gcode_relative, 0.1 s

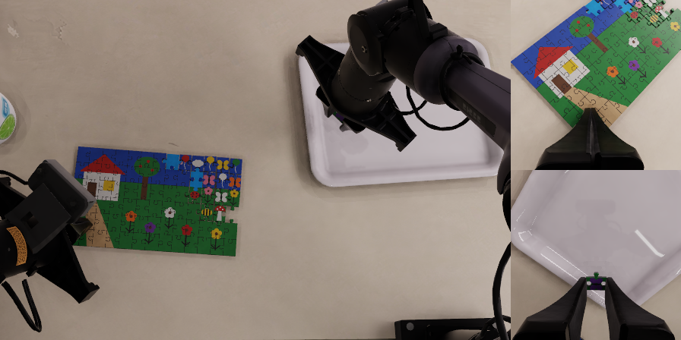R 294 -169 58, 1 0 -100, -69 -72 0, 18. L 150 136 15, 33 -41 -85, -74 -67 3, 0. Camera -6 4 836, 28 -9 -96, 2 -100 9

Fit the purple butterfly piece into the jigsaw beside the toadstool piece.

T1 G91 G1 X0.0 Y0.0 Z0.0 A-0.1 B0.1 C11.9 S11.9
